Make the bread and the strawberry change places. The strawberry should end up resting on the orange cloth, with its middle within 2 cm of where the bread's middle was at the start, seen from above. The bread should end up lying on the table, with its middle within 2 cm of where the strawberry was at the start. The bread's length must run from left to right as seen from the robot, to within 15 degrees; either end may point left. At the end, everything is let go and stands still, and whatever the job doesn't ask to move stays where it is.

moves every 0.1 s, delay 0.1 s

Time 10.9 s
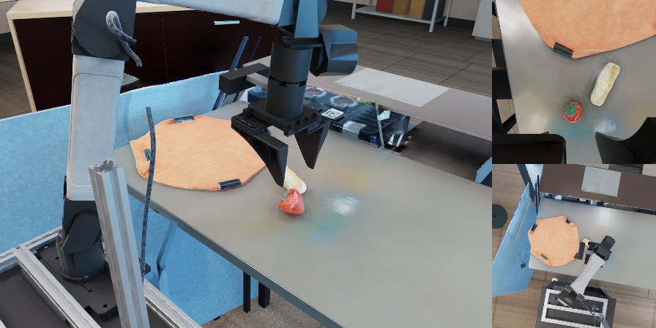C530 R518595399494600508573499569074

R492531505500505500500
R492538506500506500500
R500535508501506497500
R510523508502505494500
R513516507503504494500
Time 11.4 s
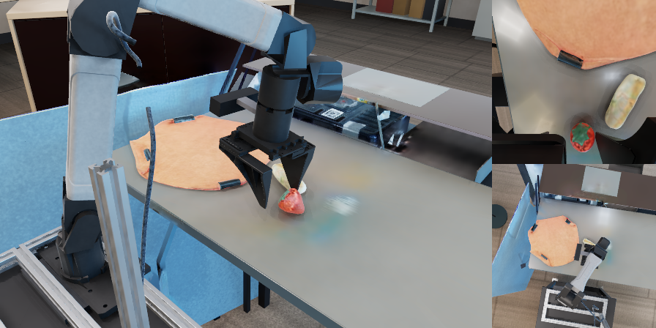C530 R511608399490599506574504567074

R513508506502503495500
R510505504502503496500
R507503503501502498500
R505503502
R504503502
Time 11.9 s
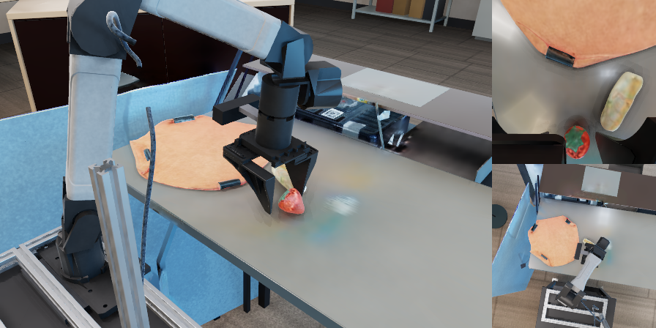C530 R514609400494600507575500566074

R504503502
R504503502501502499460
R503503501501501500460
R502503501500501500460
R500503500500501501462
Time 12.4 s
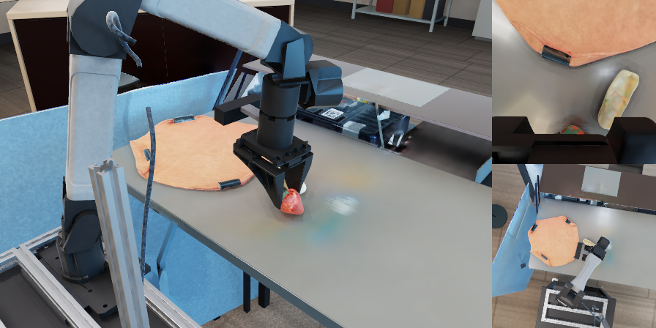C530 R515610401495600508576498565036

R500502500500500501466
R500501500500500501467
R500500500500500500467
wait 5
R500492500
R500484500
R499469503500503500490
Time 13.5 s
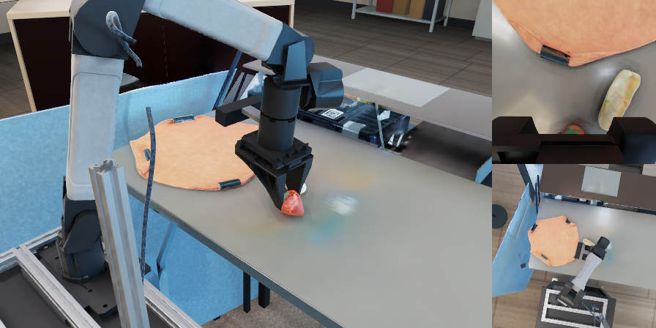C530 R515610400494600508576499565033

R498456506500505500490
R490456525500510500490
R479463541500514501490
R468479556499519503490
R464490561499523503490
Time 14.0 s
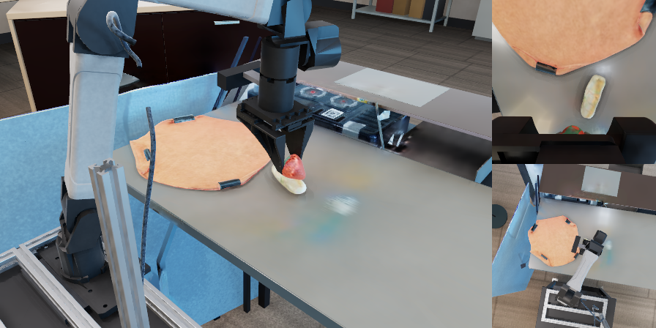C530 R513595413499600509581496558033

R467498562499527504490
R470500561499530503490
R473499562500531501490
R473497563500531500490
R473500561500529501490
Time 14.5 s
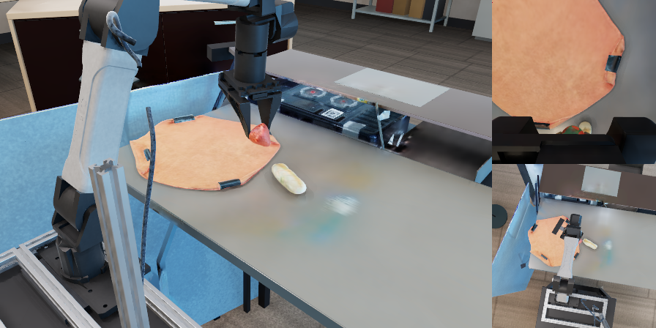C530 R503596439498600509593499537033

R474504559499528501490
R480517540499523501490
R486528523498519501490
R493529506498513501490
R500528501498509499490
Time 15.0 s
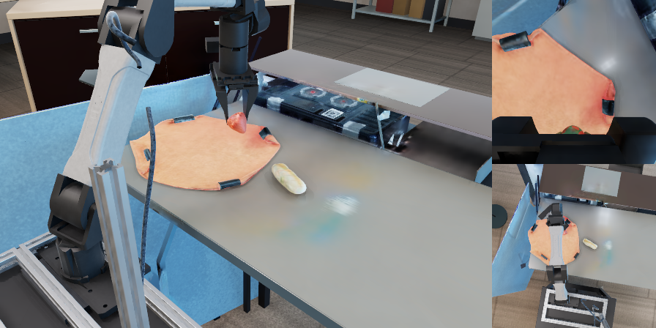C530 R493602459499600509599500512033

R503521501499505499490
R504515501500503498490
R505510501
R503508500
R503506499
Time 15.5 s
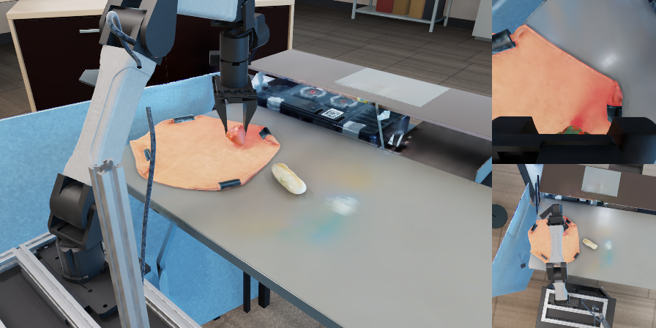C530 R494607459500600508600500509033

R502506499
R502505498499501500540
R501505497499501500540
R501504497499501500539
R501504498499500500517
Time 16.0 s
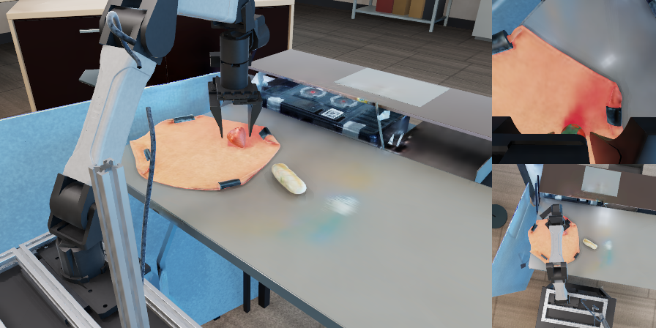C530 R494608459500600509600499508066

R501504497
R501504497
R500504497
R501502498
hold
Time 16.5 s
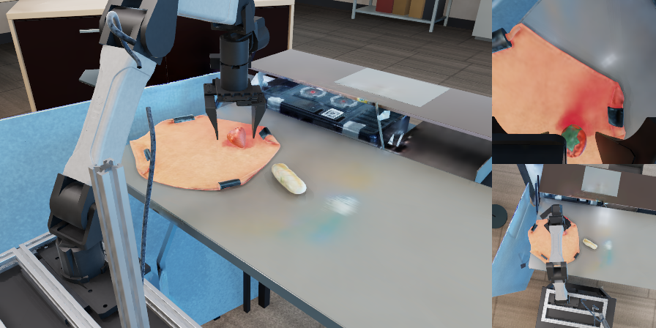C530 R494609459500600508600499508074

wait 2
R501489499
R501478498
R506462489499498500500
R511449481499496499500
R521458461497491499500
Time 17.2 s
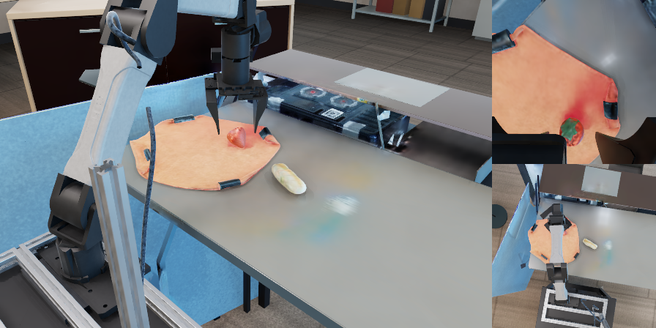C530 R495604458501600508600499508074

R528470443495486499500
R532481431493482499500
R535484430494480498500
R534486437496478497500
R533487444497478497500
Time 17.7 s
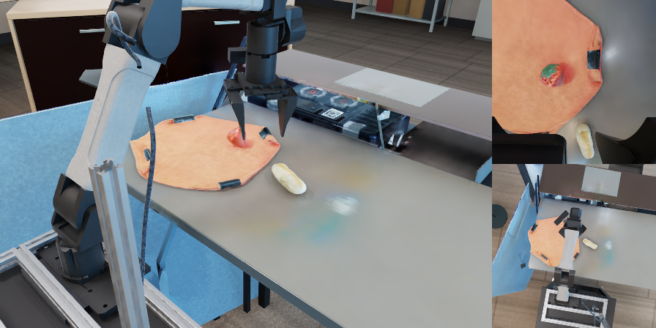C530 R510598433499600501598501521074

R527487455498480497500
R523487465499483497500
R513487480500487497500
R504487492501490498500
R498486500502493498500
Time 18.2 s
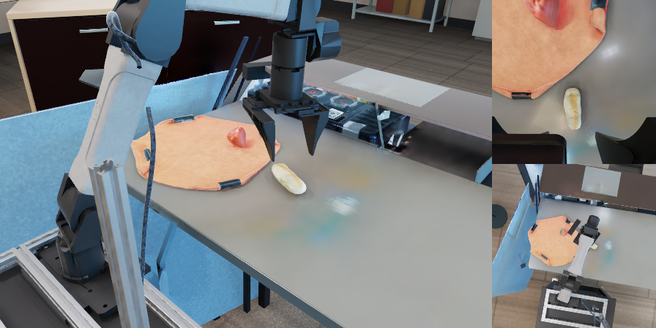C530 R520599419500600497594501534074

R496486502502495498500
R496486501502496498500
R496486501502497498500
R495488501502498498500
R496492501
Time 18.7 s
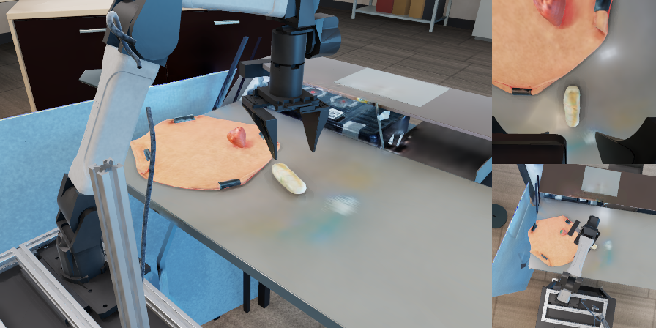C530 R520596419501600498593499538074

R497498501
R498503501
R499504500
R499503500
R500503501
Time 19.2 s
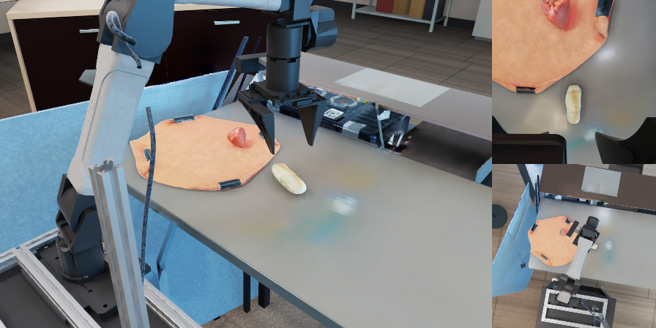C530 R519594419502600499592498539074

R501502501
R501502501
R501502501
R501502501
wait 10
R499512505
R498525510
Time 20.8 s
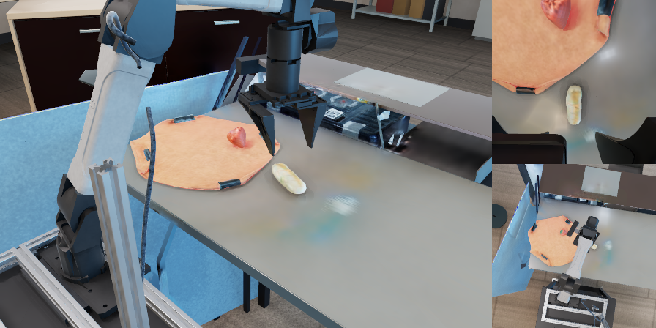C530 R519595420502600499592499539074

R496535510
R497539508
R501534505
R504528503501502498500
R504519503501502498500
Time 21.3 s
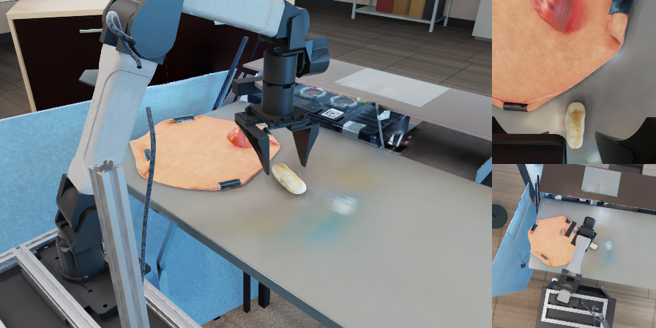C530 R517608422500600498592501540074

R503514502
R501509501
R499506499
R498504498
R497504498
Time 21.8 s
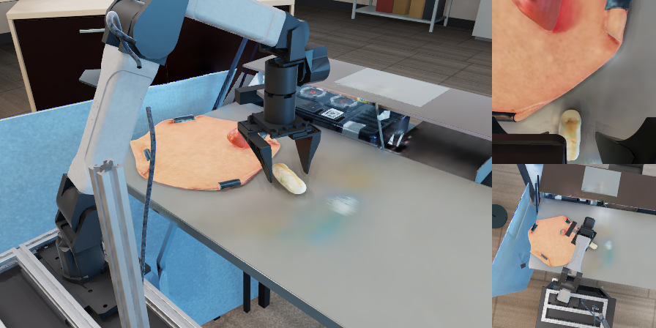C530 R518611423503600499592498539074

R497503498
R497503498
R498501499500501501460
R499501499500501501460
R499501499500500500460
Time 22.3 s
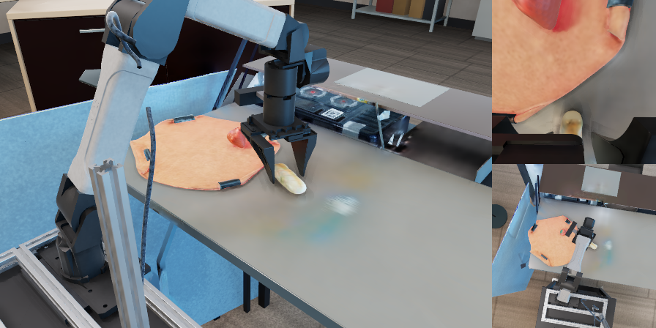C530 R518612423502600499592499539038

R499501499500500500462
R499500499500500500478
R500499500500500500480
R500499500500500500480
R500499500500500500480
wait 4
R500490500
R500482500
R500469490500494500490
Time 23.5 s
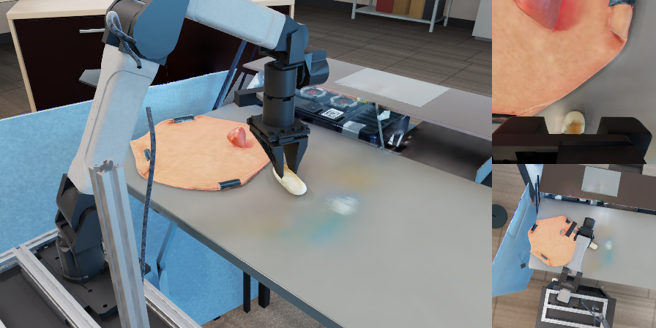C530 R517612422501600498592500538020

R502458481501488499490
R501464458502478498490
R501469439502471498490
R499491439502471498490
R500511453501473499490
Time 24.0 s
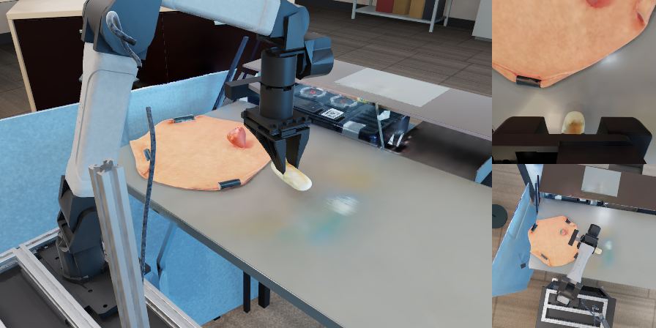C530 R516603409501600499585500552020

R504523479501479498490
R509523498502484496490
R514511506503490494490
R515505506503494493490
R512502504502496495490
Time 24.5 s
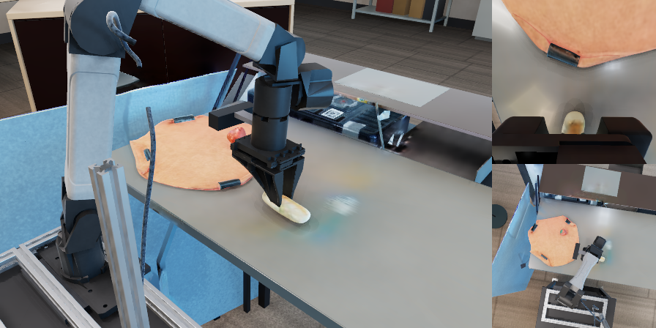C530 R514611399499600499574501567020

R507502502501497497490
R505501501501498498540
R504502501501498498540
R503502500501498498538
R503501500500498499516
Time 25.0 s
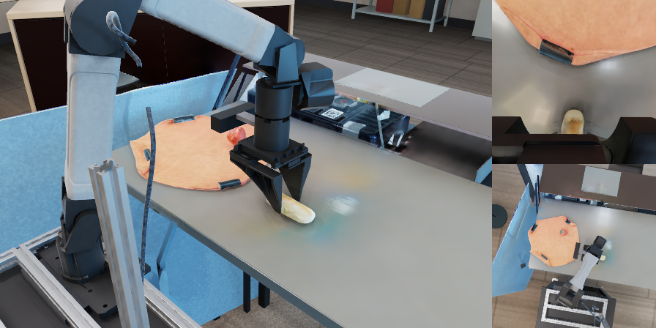C530 R515611400501600500574500568054

R503500500
R504499500
R503499500
R503499500
R502499501
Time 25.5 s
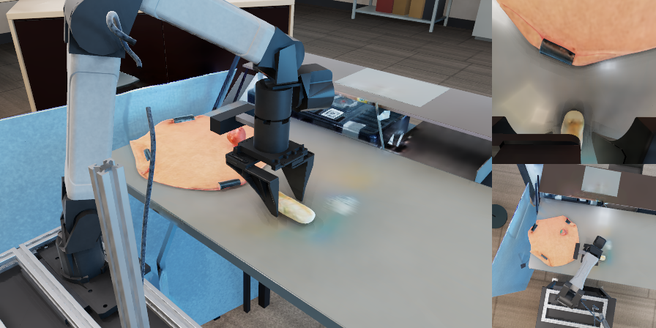C530 R515612400501600500572499569062

hold
R502488500500500499506
R502477499500500499506
R503461498500500499510
R503447498500500499505
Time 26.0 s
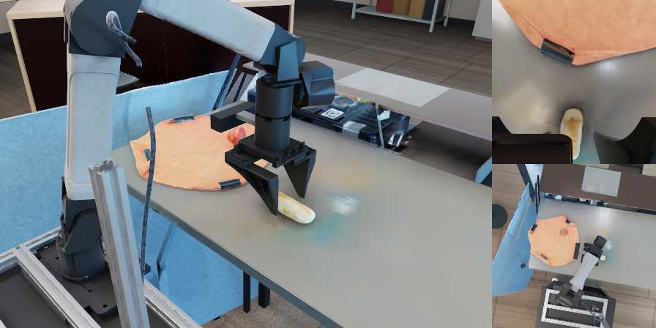C530 R516609400501600500572499569069

R500446496
R496450493
R490467492
R488481492498501503500
R489490494499501503500
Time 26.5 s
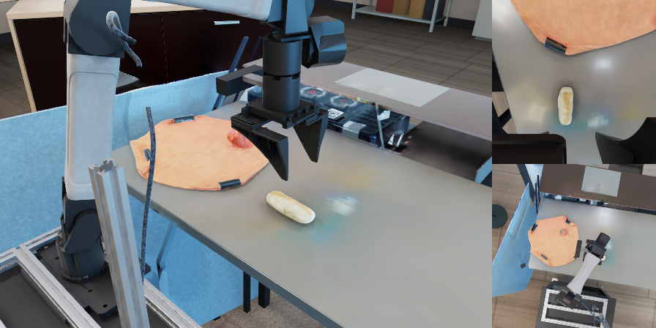C530 R519594401503600501572497570074

R493492495
R496492497
R497491497
R498491499
R500492499
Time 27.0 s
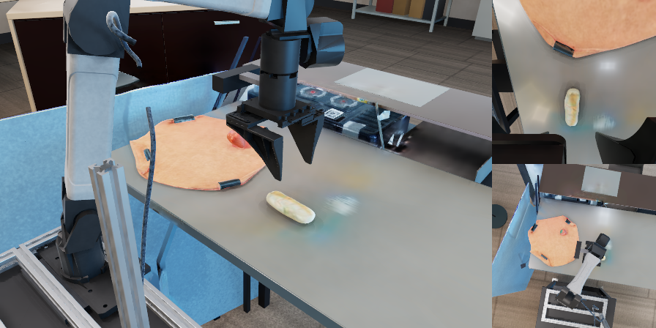C530 R517593400500600500572500569074

R500495500
hold
hold
hold
hold
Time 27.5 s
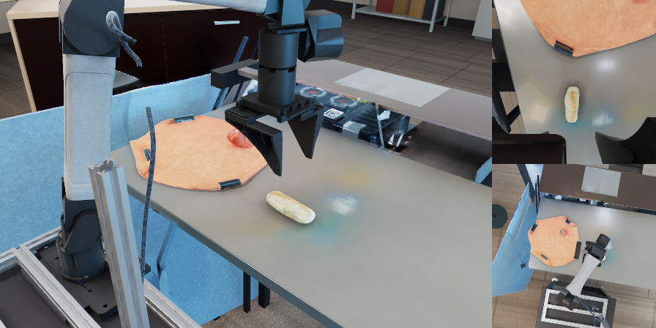C530 R517591400502600501572498569074

hold
hold
hold
hold
hold
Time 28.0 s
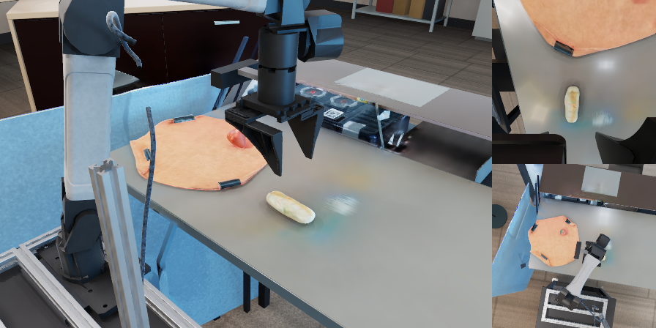C530 R517591400502600501572498569074

hold
hold
hold
hold
hold
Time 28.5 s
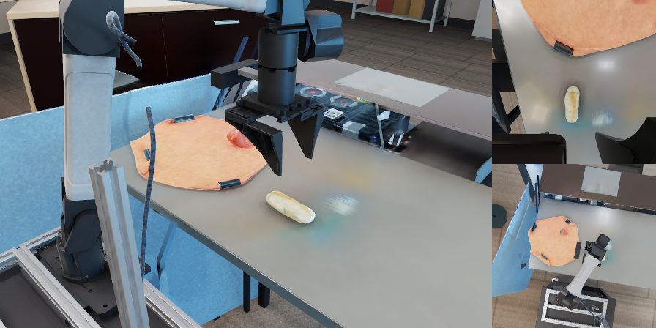C530 R517591400502600501572498569074

done
